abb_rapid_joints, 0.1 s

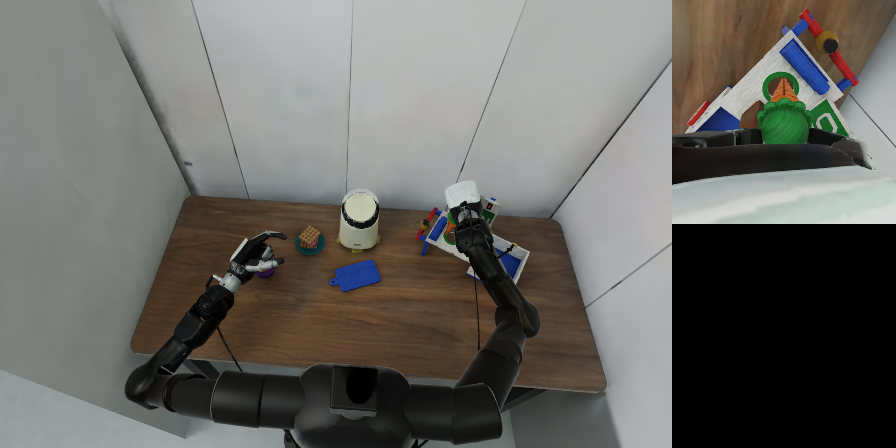R joints -50 -39 21 -9 -70 7 67, 559 -294 233, 13 -21 -97, 95 31 6, 41, tips -43 125 171, -42 191 164, -32 123 100, -54 126 97, -74 129 93. L joints -7 57 -17 -23 -60 3 6, 397 207 252, 3 -94 34, 100 4 0, 61, tips 13 113 182, 14 196 175, 16 127 110, 35 129 106, 53 131 102. Camera -137 25 1165, 57 4 -82, 6 -100 0
T_ROB_R: MoveAbsJ [-49.9,-39.5,21.3,-9.5,-70.4,6.8,67.2], vmax, fine, tool0;
T_ROB_R: g_MoveTo 41.2;
T_ROB_R: Set_thumb [-42.9,124.6,171.0];
T_ROB_R: Set_index [-41.9,190.5,164.3];
T_ROB_R: Set_middle [-32.2,122.7,99.6];
T_ROB_R: Set_ring [-54.0,126.1,97.3];
T_ROB_R: Set_little [-73.6,128.9,93.4];
T_ROB_L: MoveAbsJ [-7.0,56.9,-17.2,-22.8,-60.0,3.2,6.1], vmax, fine, tool0;
T_ROB_L: g_MoveTo 61.1;
T_ROB_L: Set_thumb [12.7,112.8,182.4];
T_ROB_L: Set_index [13.6,196.0,175.2];
T_ROB_L: Set_middle [16.4,127.0,109.6];
T_ROB_L: Set_ring [34.7,129.2,105.9];
T_ROB_L: Set_little [52.8,130.6,102.2];

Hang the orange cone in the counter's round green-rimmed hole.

T_ROB_R: MoveAbsJ [-51.4,-39.2,23.0,-6.6,-72.4,6.7,68.4], vmax, fine, tool0;
T_ROB_R: g_MoveTo 0.0;
T_ROB_R: Set_thumb [-42.9,124.4,171.0];
T_ROB_R: Set_middle [-32.2,122.7,99.4];
T_ROB_L: MoveAbsJ [-4.3,61.5,-14.3,-21.1,-59.0,0.9,3.8], vmax, fine, tool0;
T_ROB_L: g_MoveTo 69.4;
T_ROB_L: Set_thumb [12.6,113.4,182.4];
T_ROB_L: Set_index [13.6,195.9,175.2];
